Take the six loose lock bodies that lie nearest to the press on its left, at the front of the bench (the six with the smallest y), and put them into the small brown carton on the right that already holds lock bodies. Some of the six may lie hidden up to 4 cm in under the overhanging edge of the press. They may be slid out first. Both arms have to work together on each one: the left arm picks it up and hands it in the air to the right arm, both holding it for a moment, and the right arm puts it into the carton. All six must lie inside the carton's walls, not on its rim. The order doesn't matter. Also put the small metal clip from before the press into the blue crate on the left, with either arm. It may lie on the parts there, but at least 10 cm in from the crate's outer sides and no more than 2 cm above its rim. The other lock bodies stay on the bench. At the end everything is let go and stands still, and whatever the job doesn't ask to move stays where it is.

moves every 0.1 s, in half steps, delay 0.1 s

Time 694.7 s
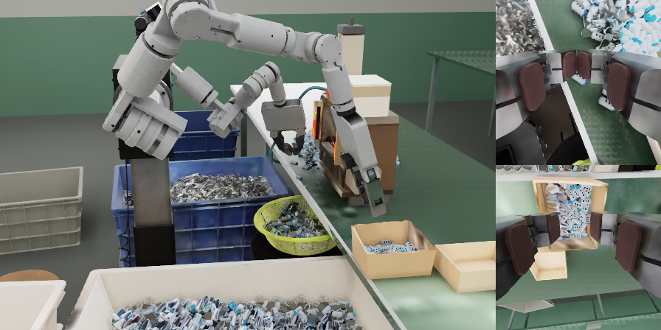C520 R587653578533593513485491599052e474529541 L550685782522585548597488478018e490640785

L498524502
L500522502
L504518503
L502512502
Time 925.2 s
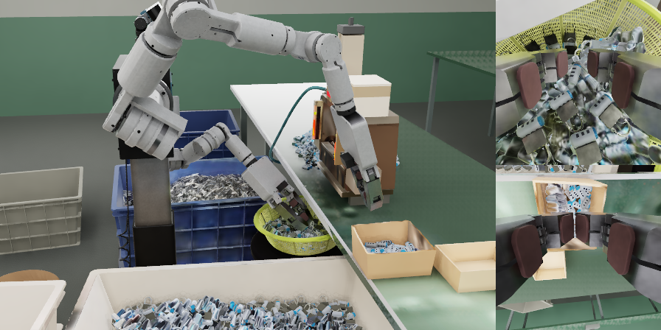C520 R587653578533594513484491598017e474528541 L555717682567567468455502411039e433687769

hold
L500500500500500500506
L500500500500500500505
hold
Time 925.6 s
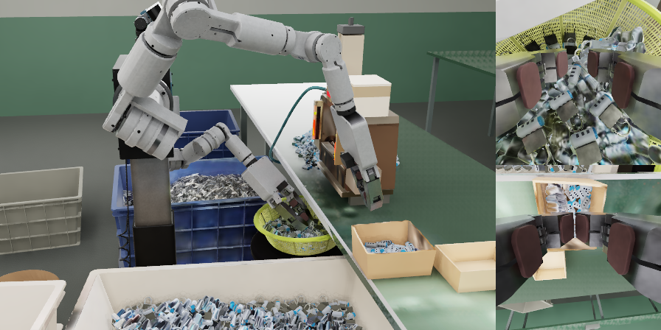C520 R587653578533594513484491598017e474528541 L555717682567567468455502411039e433687769

hold
L500500500500500500507
hold
hold
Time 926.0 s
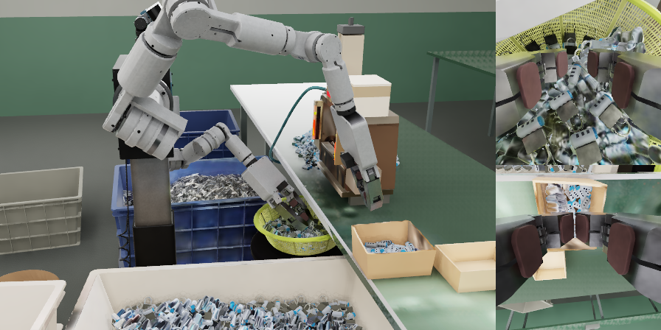C520 R587653578533594513484491598017e474528541 L555717682567567468455502411037e433687769

hold
L500500500500500500505
hold
L502504502
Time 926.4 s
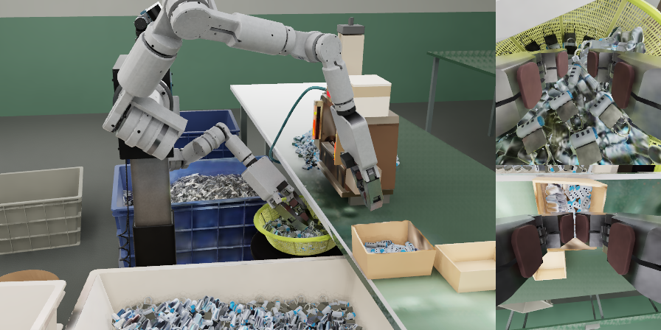C520 R587653578533594513484491598017e474528541 L555717682567567468455502411035e433687769

L503510505500500500505
L502510502500500500505
L500508502
L500508500500500500492e486502488
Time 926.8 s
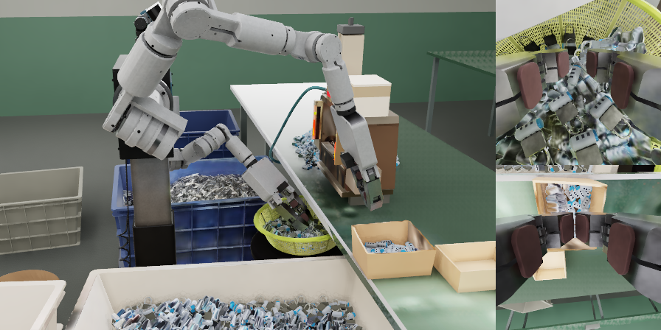C520 R587653578533594513484491598017e474528541 L556718681567566467455502411034e433687769

L500506500e484502486
L498506500500500502495
L498504500500500500489
hold
